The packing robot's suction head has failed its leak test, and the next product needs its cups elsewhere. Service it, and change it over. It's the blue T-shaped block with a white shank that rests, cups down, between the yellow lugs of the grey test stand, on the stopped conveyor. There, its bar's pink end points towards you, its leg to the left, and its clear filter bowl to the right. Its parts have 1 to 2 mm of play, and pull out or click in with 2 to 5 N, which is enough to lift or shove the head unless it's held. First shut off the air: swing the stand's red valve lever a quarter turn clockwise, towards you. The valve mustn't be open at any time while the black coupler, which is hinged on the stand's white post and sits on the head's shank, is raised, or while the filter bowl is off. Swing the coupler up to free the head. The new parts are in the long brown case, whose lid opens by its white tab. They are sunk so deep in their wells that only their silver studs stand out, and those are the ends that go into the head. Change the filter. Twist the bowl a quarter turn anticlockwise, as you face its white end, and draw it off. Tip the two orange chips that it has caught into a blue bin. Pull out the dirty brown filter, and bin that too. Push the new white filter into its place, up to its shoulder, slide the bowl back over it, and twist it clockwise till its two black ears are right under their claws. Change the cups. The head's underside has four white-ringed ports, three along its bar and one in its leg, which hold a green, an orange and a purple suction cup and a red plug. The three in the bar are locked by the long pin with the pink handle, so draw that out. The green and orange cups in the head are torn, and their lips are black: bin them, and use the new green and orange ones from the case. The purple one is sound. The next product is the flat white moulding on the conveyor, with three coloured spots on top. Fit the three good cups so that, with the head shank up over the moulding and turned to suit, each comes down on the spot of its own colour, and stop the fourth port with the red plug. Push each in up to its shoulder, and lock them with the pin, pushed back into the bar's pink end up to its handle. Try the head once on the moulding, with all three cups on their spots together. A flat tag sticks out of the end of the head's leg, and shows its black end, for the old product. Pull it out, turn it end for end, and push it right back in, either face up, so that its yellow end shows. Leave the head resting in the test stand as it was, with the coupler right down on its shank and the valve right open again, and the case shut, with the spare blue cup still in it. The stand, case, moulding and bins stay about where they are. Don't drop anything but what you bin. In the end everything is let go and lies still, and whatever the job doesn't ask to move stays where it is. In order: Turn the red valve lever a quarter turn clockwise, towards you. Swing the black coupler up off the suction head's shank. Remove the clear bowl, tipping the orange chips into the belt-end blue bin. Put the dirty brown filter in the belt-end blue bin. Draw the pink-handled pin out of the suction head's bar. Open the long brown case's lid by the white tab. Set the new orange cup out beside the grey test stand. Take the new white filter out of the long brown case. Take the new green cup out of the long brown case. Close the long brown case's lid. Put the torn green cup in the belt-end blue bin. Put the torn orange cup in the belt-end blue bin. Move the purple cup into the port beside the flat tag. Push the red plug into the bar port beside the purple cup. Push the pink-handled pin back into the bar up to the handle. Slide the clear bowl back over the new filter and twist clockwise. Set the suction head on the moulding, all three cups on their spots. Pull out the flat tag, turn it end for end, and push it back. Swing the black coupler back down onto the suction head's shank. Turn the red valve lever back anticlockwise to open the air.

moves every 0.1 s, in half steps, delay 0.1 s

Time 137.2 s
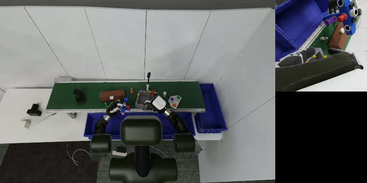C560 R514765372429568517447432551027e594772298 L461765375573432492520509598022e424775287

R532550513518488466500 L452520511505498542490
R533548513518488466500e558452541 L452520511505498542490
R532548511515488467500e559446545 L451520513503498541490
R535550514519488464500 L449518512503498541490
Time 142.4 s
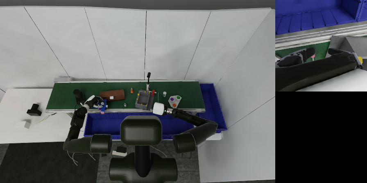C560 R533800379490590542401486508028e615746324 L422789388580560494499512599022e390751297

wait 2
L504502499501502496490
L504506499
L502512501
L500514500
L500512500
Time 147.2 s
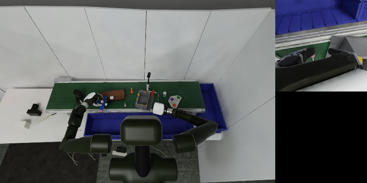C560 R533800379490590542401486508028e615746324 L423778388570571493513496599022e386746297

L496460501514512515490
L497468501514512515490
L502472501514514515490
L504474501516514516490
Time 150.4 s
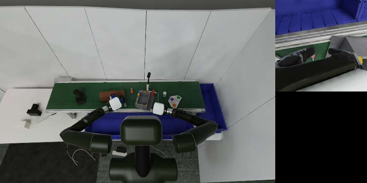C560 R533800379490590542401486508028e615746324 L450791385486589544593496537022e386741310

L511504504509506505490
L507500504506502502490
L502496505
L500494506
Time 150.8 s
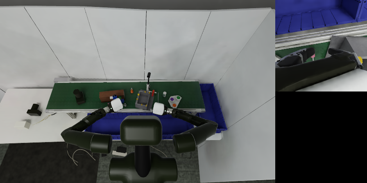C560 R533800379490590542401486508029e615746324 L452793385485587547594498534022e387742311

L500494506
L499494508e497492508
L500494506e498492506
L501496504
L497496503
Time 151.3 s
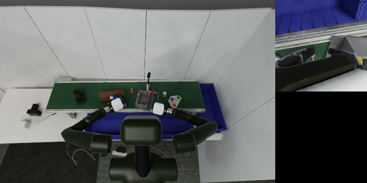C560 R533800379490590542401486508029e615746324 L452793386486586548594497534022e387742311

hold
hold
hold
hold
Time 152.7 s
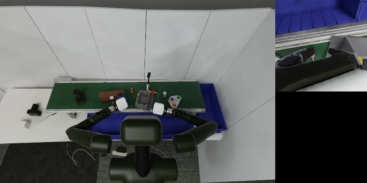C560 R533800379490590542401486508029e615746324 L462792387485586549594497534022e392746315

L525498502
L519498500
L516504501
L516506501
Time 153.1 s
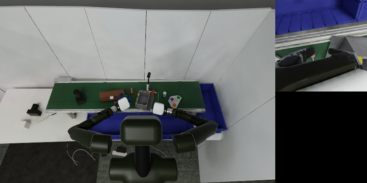C560 R533800379490590542401486508029e615746324 L466792388486585550594496533022e394748317

L515510501
L508510501
L504506501
L502504501
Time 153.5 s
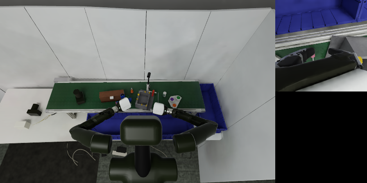C560 R533800379490590542401486508029e615746324 L468793388487585550594495533022e395750317

hold
hold
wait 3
L502502501502500501490
L506504502504502501490
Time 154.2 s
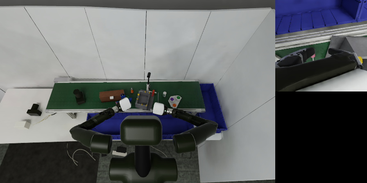C560 R533800379490590542401486508029e615746324 L468794388486585551594496533022e396750317

L506510500
L503514499
L501512498
L501514498
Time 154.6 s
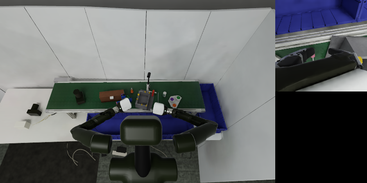C560 R533800379490590542401486508029e615746324 L468795388486584552595496532022e397751317

L503514499
L503512499
L500514500
L500514500
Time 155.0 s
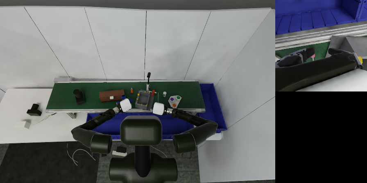C560 R533800379490590542401486508029e615746324 L469798388486584552595496532023e397752317

L501512498
L501516496
L499518496
L499518496
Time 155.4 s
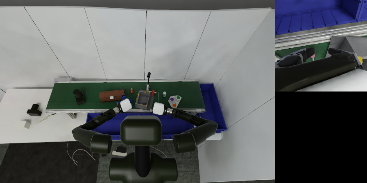C560 R533800379490590542401486508029e615746324 L469799389487584553595495532023e398753317

L500518494
L498516493
L500514494
L501516492
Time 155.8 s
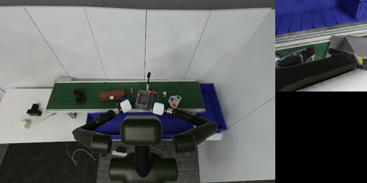C560 R533800379490590542401486508029e615746324 L468802388486584553595495532023e399754316

L501514492
L500510494
L500500500500500500490
hold
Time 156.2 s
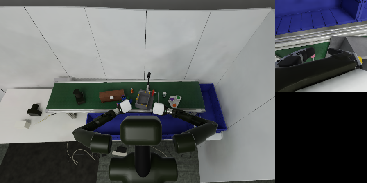C560 R533800379490590542401486508029e615746324 L469802388487583554595494532023e399754316

hold
L499504497
L500510494
L499516491
L499516491
L498520489
L496524486
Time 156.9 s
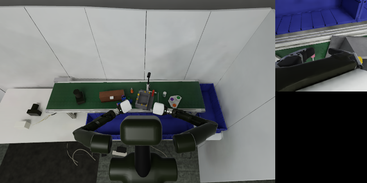C560 R533800379490590542401486508029e615746324 L469802389488582555595493532023e399755315

L497526484
L496530482
L500500500500500500490
hold
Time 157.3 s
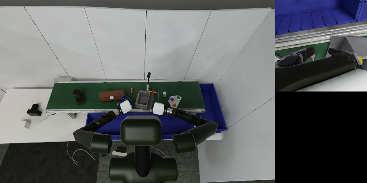C560 R533800379490590542401486508029e615746324 L469802389489581557594491532023e399755314

L499504497
L499506496
L499506496
L499484496
L499464497
L501452503498500495490
L502446513499496491490
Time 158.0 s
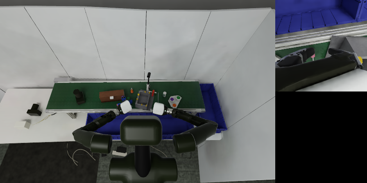C560 R533800379490590542401486508029e615746324 L469801387488584553594493533023e399754315

L501450522496490486490
L504456525492488480490
L503462528489486477490
L504462531489484477490
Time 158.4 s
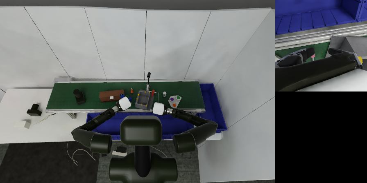C560 R533800379490590542401486508029e615746324 L469794390493588546590486541023e398753316

L502464532489484477490
L504464531489484477490
L502464532489484477490
L502464532489484477490
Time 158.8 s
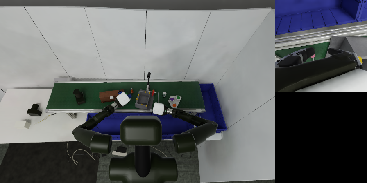C560 R533800379490590542401486508029e615746324 L469790393501593536583479551023e399753317

L502464532491482478490
L504464533491482478490
L504464533488482475490
L504462533486482474490
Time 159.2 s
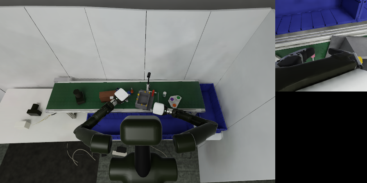C560 R533800379490590542401486508029e615746324 L470785398514596526571473565023e401754319

L502460539486480474490
L504458539484480471490
L503460541484478471490
L503464541486478472490e538522513
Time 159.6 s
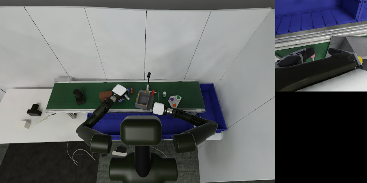C560 R533800379490590542401486508029e615746324 L470781403527595516558471576023e404755322

L503468541486480472490e542524512
L506470538487482470490
L504476539486482474490
L501478540487482477490
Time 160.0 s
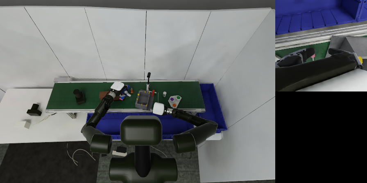C560 R533800379490590542401486508029e615746324 L471776410544589508539473588023e411759324

L503480541487482477490e547518518
L504482539489484477490e552520516
L506486538489484475490
L504488539489484477490
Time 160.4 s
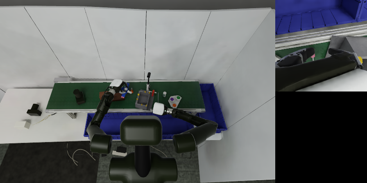C560 R533800379490590542401486508029e615746324 L471775416555584505526477594023e418762327

L504492539490486480490
L504494539491488482490e547506522
L504498539491488482490e552506522
L505500540492488480490
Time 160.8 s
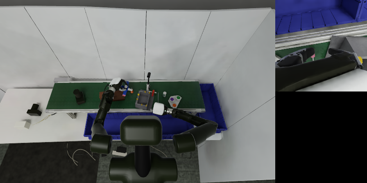C560 R533800379490590542401486508029e615746324 L471776423566575503512485598023e426763331

L508506545491488482490
L506510551489488482490
L506518551488488479490
L505514548491488482490e544488532
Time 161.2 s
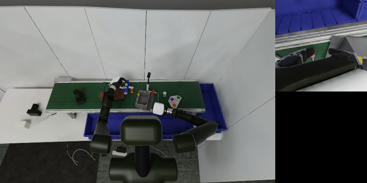C560 R533800379490590542401486508029e615746324 L471781431575567503502493600023e433762336

L507504542494490485490e540486531
L510494527499496489490
L507492523501496492490
L504494525501496492490
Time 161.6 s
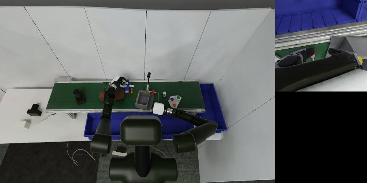C560 R533800379490590542401486508029e615746324 L472784436579561504495499600023e438760340

L504494525499496491490
L506492521501496492490
L506490521500496494490
L504492520500498494490
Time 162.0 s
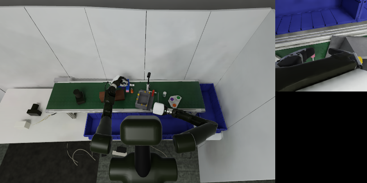C560 R533800379490590542401486508029e615746324 L471786439582557505492503600023e440759343

L504492520500498494490
L502488518502498494490e516490514
L504486512e515496507
L508484509506500496490
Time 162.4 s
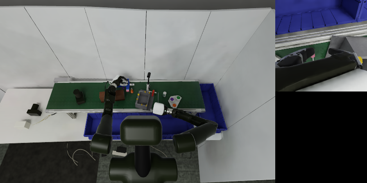C560 R533800379490590542401486508029e615746324 L471788442583555506490505599023e442757345

L506484506
L502486505
L502486507
L502488505
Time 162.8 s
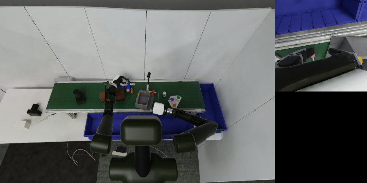C560 R533800379490590542401486508029e615746324 L472787442584554506490504599023e443757346

L501490504
L501494503
hold
hold
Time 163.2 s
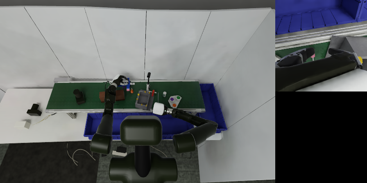C560 R533800379490590542401486508029e615746324 L472786442584554507490503599023e443757346

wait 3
L512502502
L522502503498502499490
L528504503
L527506503
L518506502
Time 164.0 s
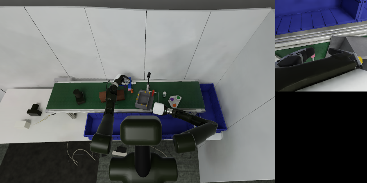C560 R533800379490590542401486508029e615746324 L476785443584553506491503600023e445756347

L513510500496500501490
L511514499
L513516500
L513518500
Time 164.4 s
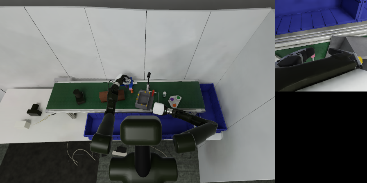C560 R533800379490590542401486508029e615746324 L478786444585553506491504599023e446755348

L509514499
L505508498
L501506498
L501506498
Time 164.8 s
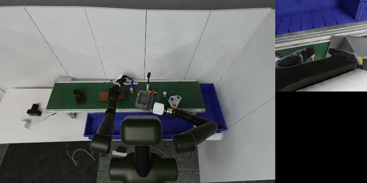C560 R533800379490590542401486508029e615746324 L479787444585553506490504599023e447755348

L501506498
L501504498
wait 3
L502502501
L503502503498502499490
L503508503
L501510503
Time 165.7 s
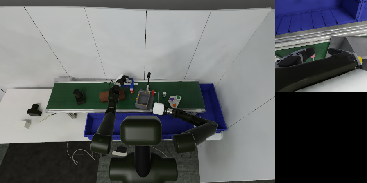C560 R533800379490590542401486508030e615746324 L480788444584553505491505599023e448754349

L497510501
L498512499
L500512500
L497510501
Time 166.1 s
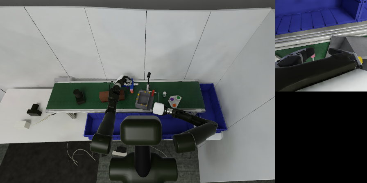C560 R533800379490590542401486508030e615746324 L480791444584554504492505600023e448753350

L497512501
L498518499
L497518497
L495522496
